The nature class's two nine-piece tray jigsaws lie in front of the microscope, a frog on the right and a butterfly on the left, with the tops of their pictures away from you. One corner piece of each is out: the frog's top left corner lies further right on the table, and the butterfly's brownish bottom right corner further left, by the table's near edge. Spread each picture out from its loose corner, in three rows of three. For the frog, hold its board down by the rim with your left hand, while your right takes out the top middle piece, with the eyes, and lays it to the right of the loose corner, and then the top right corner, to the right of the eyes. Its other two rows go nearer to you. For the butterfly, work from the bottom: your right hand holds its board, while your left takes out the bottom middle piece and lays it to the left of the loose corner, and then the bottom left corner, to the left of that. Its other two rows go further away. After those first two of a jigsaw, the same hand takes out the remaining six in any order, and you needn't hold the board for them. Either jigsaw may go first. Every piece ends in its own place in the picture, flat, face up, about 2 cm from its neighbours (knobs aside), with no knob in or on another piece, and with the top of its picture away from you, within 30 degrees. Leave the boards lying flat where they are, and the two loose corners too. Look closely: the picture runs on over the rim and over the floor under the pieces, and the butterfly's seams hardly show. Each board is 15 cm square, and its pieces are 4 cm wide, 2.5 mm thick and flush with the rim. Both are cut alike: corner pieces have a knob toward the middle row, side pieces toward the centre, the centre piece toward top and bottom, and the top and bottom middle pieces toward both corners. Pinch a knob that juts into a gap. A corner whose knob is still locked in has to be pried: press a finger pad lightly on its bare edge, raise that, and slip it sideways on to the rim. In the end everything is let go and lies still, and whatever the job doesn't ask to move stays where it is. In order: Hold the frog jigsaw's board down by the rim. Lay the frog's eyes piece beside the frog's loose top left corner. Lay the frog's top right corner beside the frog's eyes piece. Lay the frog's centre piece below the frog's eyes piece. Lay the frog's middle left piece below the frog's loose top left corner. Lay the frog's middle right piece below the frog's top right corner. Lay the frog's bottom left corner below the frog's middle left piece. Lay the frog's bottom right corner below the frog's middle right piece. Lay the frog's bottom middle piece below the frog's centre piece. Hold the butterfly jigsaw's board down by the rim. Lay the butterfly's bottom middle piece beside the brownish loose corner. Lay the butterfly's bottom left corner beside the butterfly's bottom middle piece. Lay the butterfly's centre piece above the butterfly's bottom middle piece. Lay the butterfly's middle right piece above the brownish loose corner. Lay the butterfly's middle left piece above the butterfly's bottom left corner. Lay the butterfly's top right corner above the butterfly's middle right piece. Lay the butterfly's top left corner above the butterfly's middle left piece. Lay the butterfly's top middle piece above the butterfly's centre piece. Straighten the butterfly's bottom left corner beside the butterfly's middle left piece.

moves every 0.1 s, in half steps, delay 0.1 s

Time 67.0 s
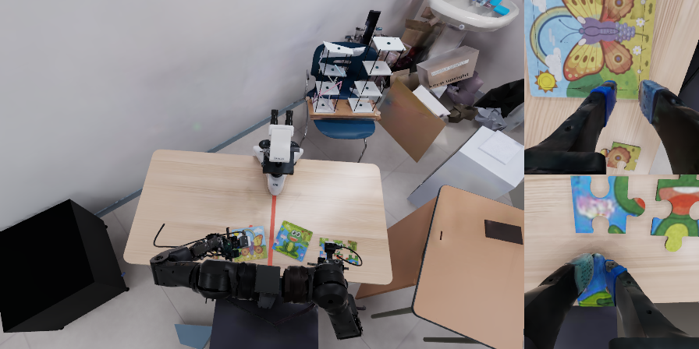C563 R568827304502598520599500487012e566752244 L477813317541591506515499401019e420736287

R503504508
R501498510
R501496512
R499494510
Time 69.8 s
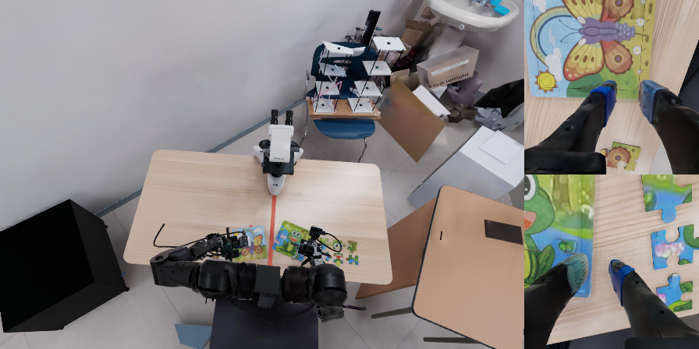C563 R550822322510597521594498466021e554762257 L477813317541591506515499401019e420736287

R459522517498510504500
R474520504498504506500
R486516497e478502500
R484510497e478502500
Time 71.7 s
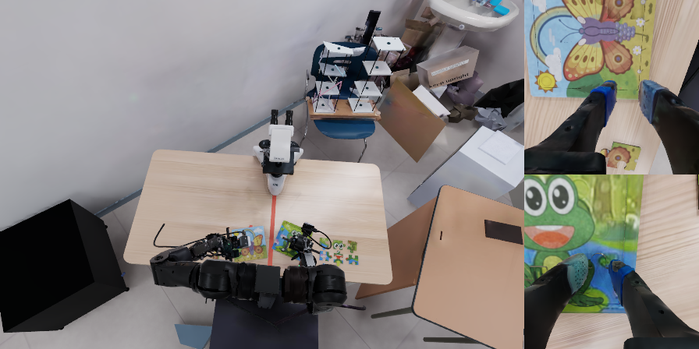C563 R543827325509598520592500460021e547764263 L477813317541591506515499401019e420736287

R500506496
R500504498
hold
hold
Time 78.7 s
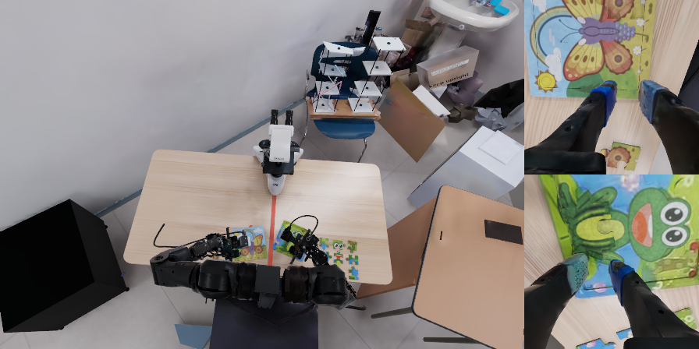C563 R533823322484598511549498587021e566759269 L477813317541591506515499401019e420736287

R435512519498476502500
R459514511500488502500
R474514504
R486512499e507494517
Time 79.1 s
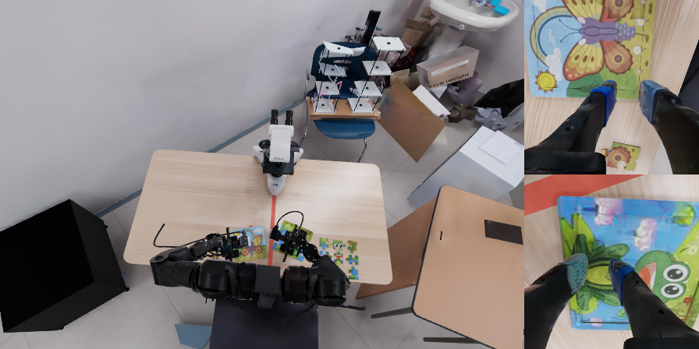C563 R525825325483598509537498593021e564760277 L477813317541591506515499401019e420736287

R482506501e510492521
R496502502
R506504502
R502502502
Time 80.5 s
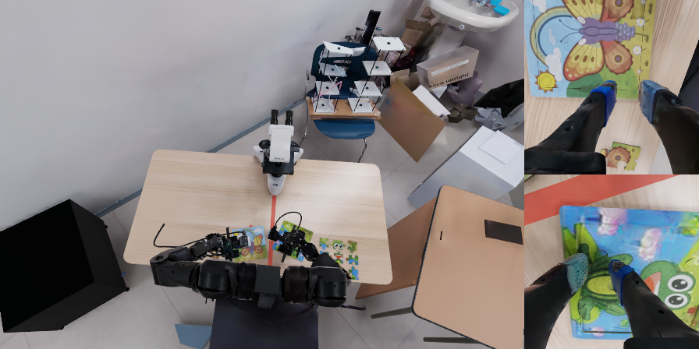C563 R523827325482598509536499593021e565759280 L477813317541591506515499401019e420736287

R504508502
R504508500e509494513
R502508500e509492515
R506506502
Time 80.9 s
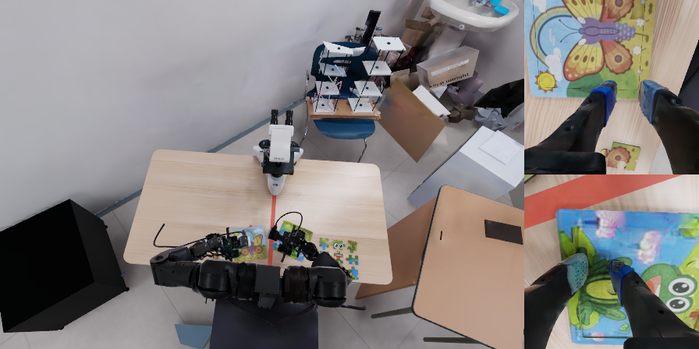C563 R523828326481598509537499593021e565759281 L477813317541591506515499401019e420736287

R508504497
R506502498
R506502498
R506502498
R506502498
R506502498
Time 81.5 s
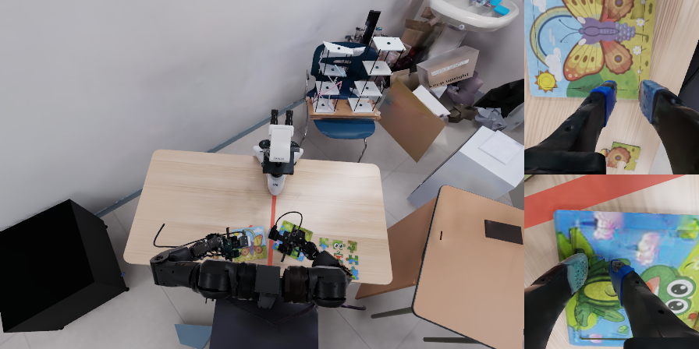C563 R523828326480598509537499593021e566758282 L477813317541591506515499401019e420736287

R504502498
R504502498
R504502498
hold
R502500500500500498494
R502500500500500498494
R502500500500500498489
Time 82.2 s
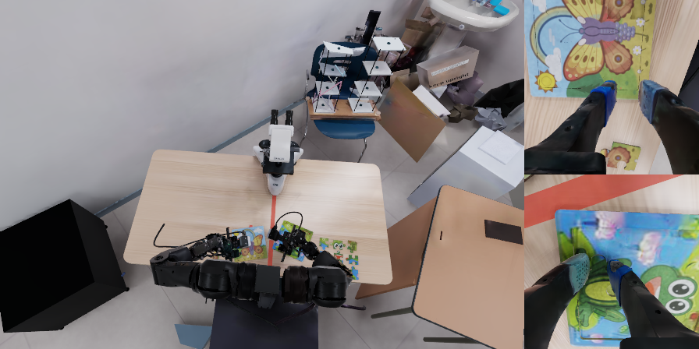C563 R523828326480598509537499593016e566758282 L477813317541591506515499401019e420736287

R502500500500500498491
R500500500500500500493
R500500500500500500495
R500500500500500500495
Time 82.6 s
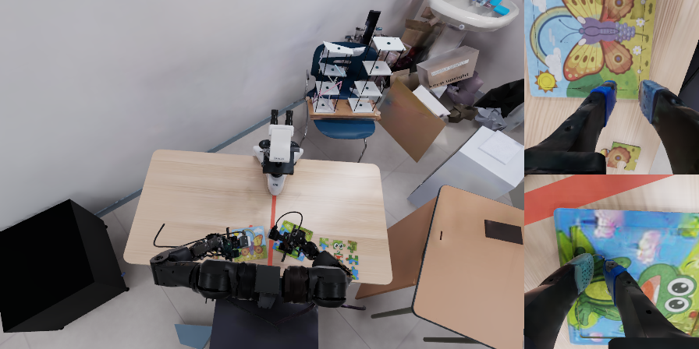C563 R523828326481598509537499593012e566758282 L477813317541591506515499401019e420736287

R494494502500500502504
R490486503502498504500
R490480503
R490480503
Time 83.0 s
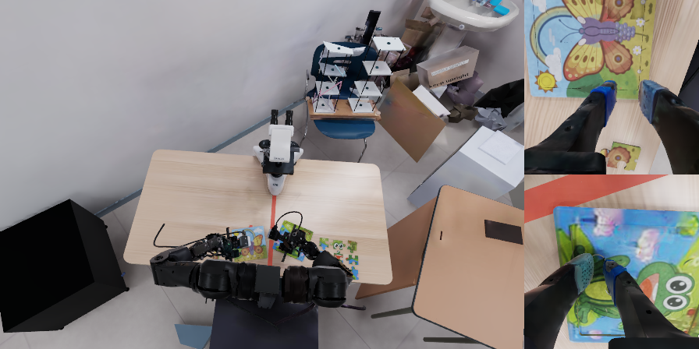C563 R524827326482598509536498593012e567758282 L477813317541591506515499401019e420736287

R511480491500498504500
R533482479500496502500
R563488463500490500500e567464479
R574490450498486502500e578450474
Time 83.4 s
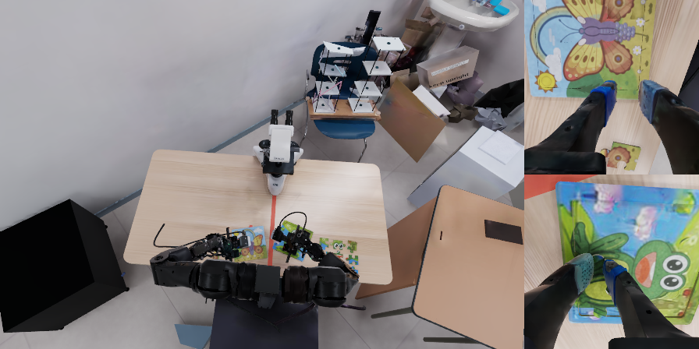C563 R529824323482598509535498594012e572755279 L477813317541591506515499401019e420736287

R600492440498484500500
R605494436500482504500
R613498429498482502500
R611500427496482500500
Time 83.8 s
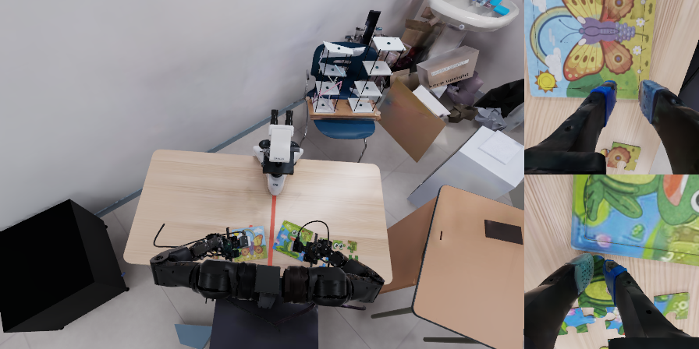C563 R551823312481598507524497597012e587743273 L477813317541591506515499401019e420736287

R597502434498484500500
R591508437496488500500
R569512453496492502500
R553514464498494500500
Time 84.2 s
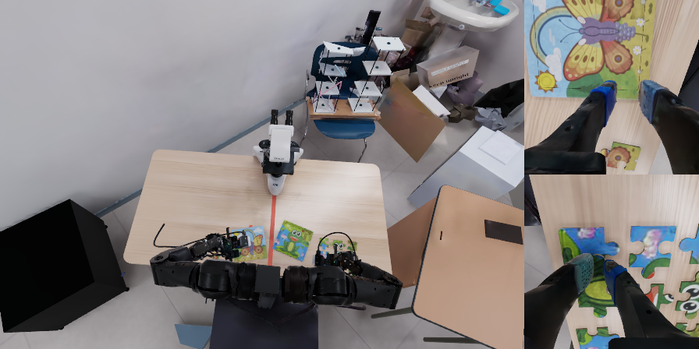C563 R571824300481598504513498599012e594730268 L477813317541591506515499401019e420736287

R521514482
R503514490
R490510501
R482510501500500506500
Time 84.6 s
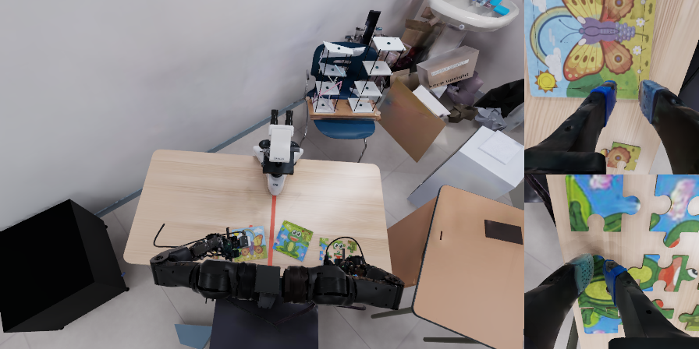C563 R579826297484599503511499599012e595729268 L477813317541591506515499401019e420736287

R474508502501500508500
R472506502501500510500e499506510
R472504504501500508500e499504510
R478502504500500506500
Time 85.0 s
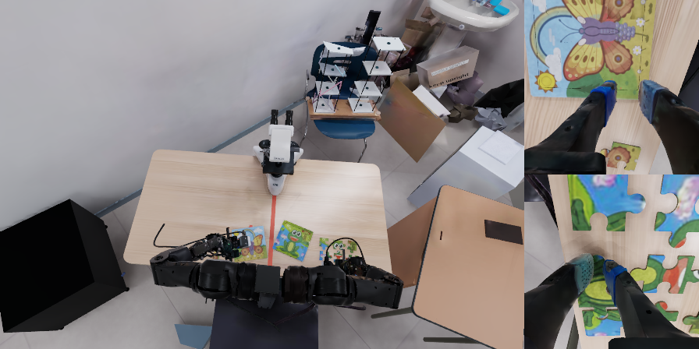C563 R578827296483598502511499599012e595729268 L477813317541591506515499401019e420736287

R482500505
R482500505
R484502503
R486502501
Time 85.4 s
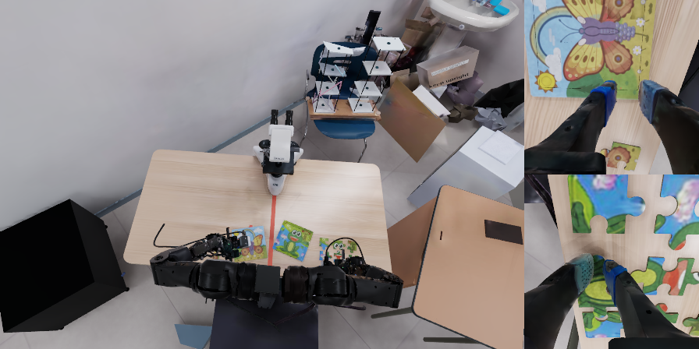C563 R578827296482598503511499599012e595729269 L477813317541591506515499401019e420736287

R488500501
R492500503
R496500502
hold
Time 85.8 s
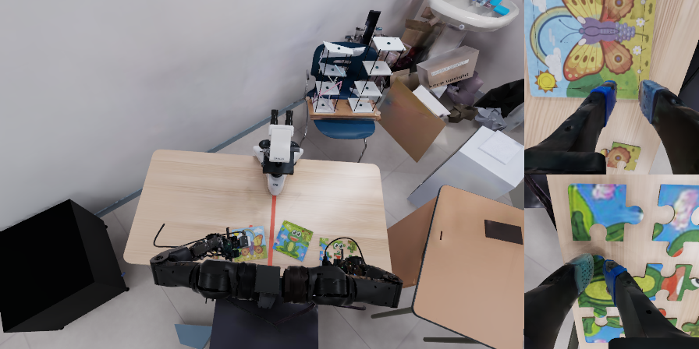C563 R576827296481598503511499599012e595730269 L477813317541591506515499401019e420736287

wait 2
R500504498 L502500500
R500508498 L504500500
R500506498500500500514 L508500501500500502500
R502502500500500500509 L508502501
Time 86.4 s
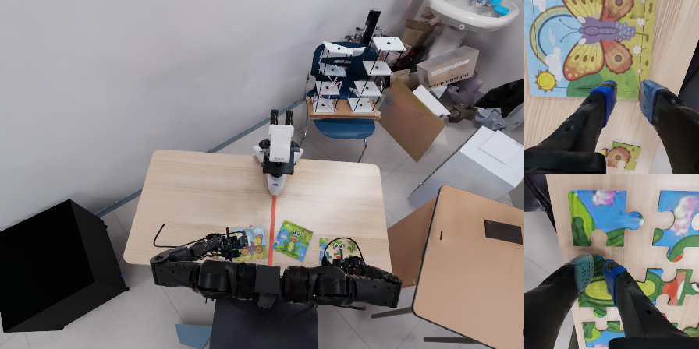C563 R576828296480598503511499599016e595730269 L476814317539592506516500401019e420737287

R502488500 L516500501500502502500
R504476498 L516502501498502504500
R494470506500500500500 L520502502500500504500
R495468514500502500500 L520502502500500504500
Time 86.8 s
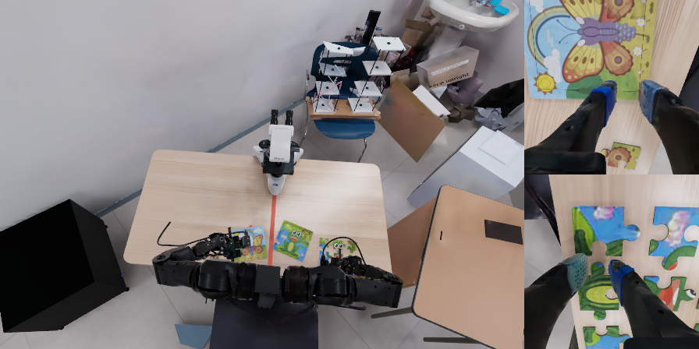C563 R573826297477597504511499599021e595729269 L478814318537593505515500401019e421739288

R472474526503502508494 L520504500498500504500
R465476537505502508494 L522504502498500504500
R446480548505504512490 L522506502500500504500
R422484554504504520491 L520508502500500506500
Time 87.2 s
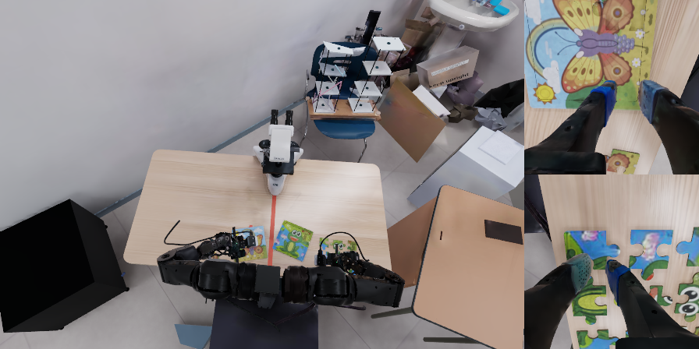C563 R566821302472596505514499599014e595729270 L482815318534594504515499401019e424742289

R406488561506506524493 L518512503498500506500
R405490567506506524495 L520512504498500506500
R399490570506506524500e471544542 L518512505501500508500
R399492574506506524500e466542549 L520512502500500506500
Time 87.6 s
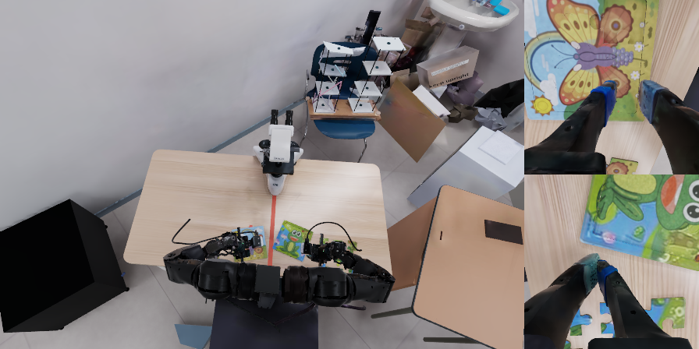C563 R544818316454588510519498598000e589739275 L487818318529596504515499401019e428747291

R399498572506506524500 L520512502498500506500
R397500570506508524500 L518512503498500506500
R401502568506506524500 L518510505500500506500
R403502568506506524500 L514512503500500506500
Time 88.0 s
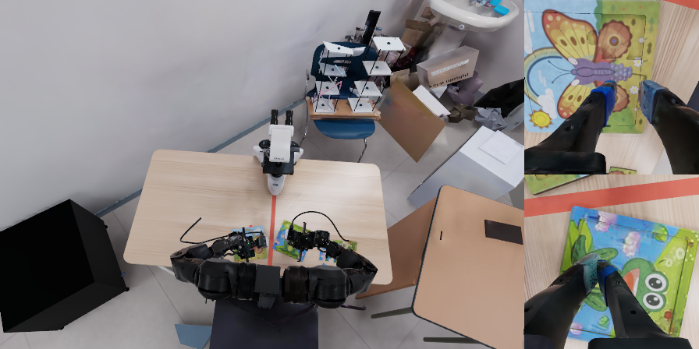C563 R522817330439578516523498597000e580748284 L490820318525597503514499401019e432750293

R415506565504508522500 L514510503500500506500
R420510556504506520500e438518553 L512510503
R436514549503506516500e440510549 L512508503500500504500
R445516542503504512500 L508508503
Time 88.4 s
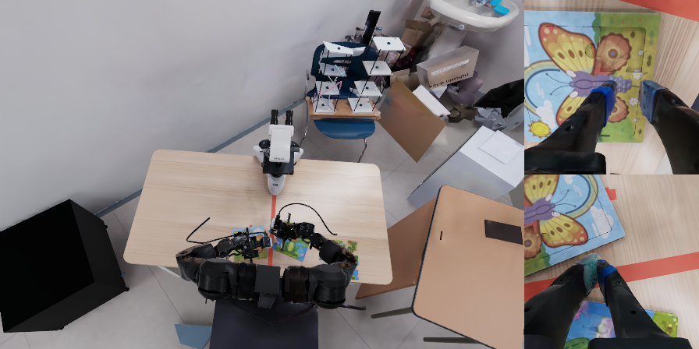C563 R506818341429567521527499596000e568753293 L493822318522597502514499401019e435752294

R460522533501504508500 L508506503500500504500
R470528524500504506500 L504506504
R489532513 L502514502e511512491
R500532502 L500522502e511512489
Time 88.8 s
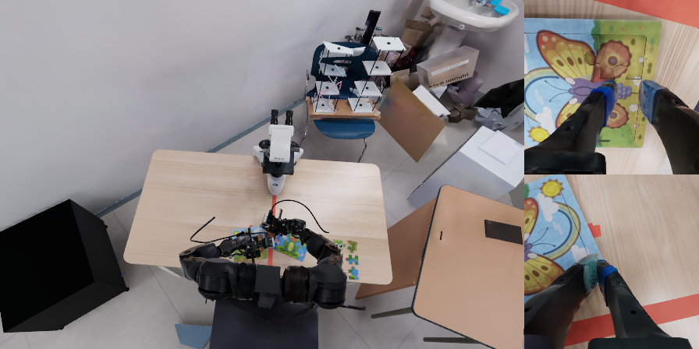C563 R497821347424561523529499596000e557754299 L494823319520598503514500401019e438754295

R508520501 L500516496
R506510502 L500508496
R504502502
hold
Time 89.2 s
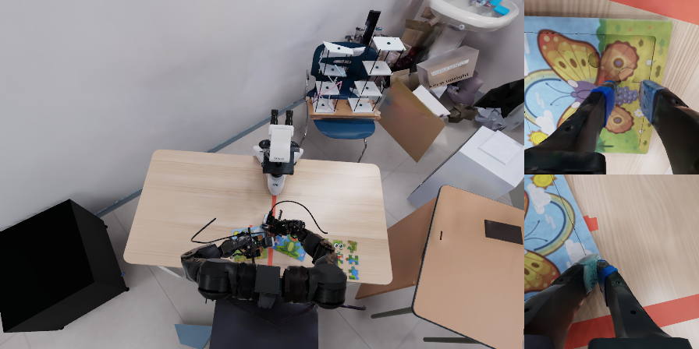C563 R498824348425562524530500595000e553755300 L494825320520598503515500401019e439755294

hold
R502504498
R502502500
R502502500
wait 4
R498502498 L502502500500504500500
R496504496 L506506500
R496506496 L504508502
R498508498 L502508502
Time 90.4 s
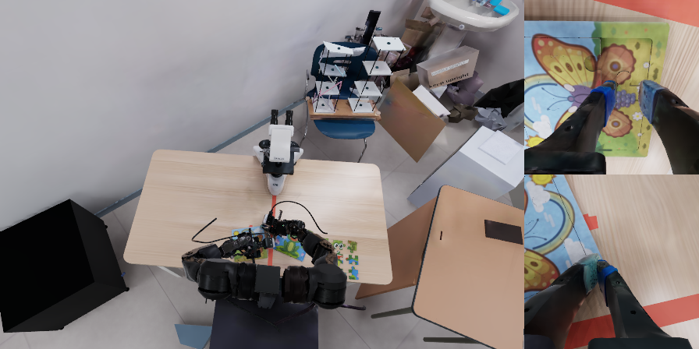C563 R498825348425562524530499596000e552755300 L495826319520598502513500401019e439755294

R504512498 L498506502
R508512497
R508510499
R504504502
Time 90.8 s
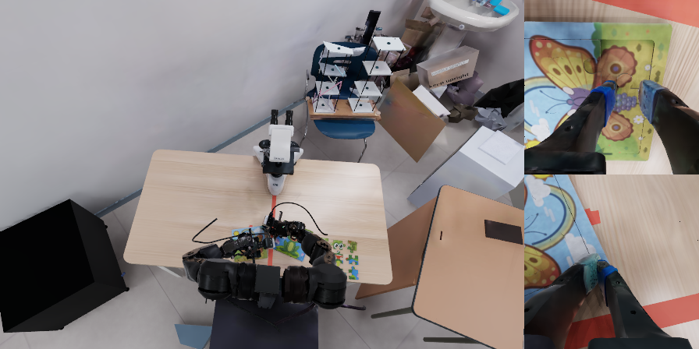C563 R498827347425561524530500595000e550755301 L495827319520598502513500401019e440756294

R502504500
R504504500
R504504500
R504504498
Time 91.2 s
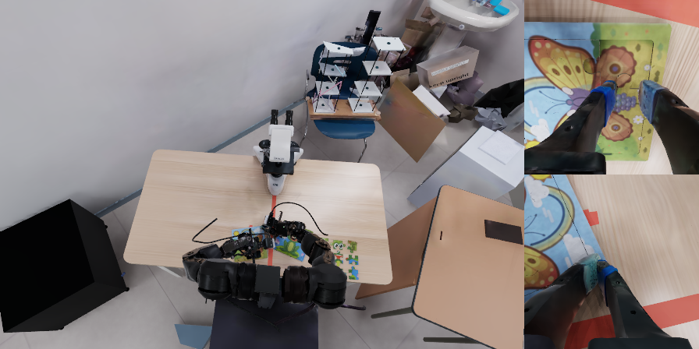C563 R498827347425561524530499595000e549755301 L495827319520598502513500401019e440756294

R504504498
R504504500
R504502500
R502504498
R504502500
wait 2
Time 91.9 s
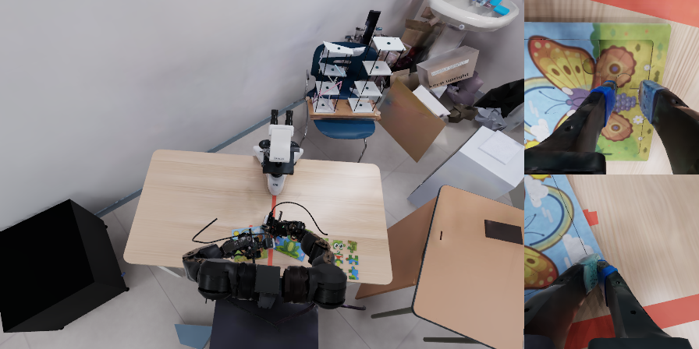C563 R498827347425562524530499596000e549755301 L495827319520598502513500401019e440756294

R502502500
R504504500
R504506500
R502506498
R500504498
R500504498
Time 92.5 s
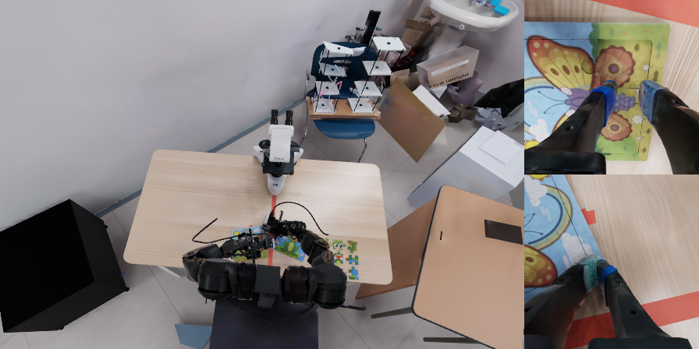C563 R498827348424561524530499595000e549754301 L495827319520598502513500401019e440756294

R500504498
R502504498
R502504498
R502504496
R500504498
R502504496
R502504496
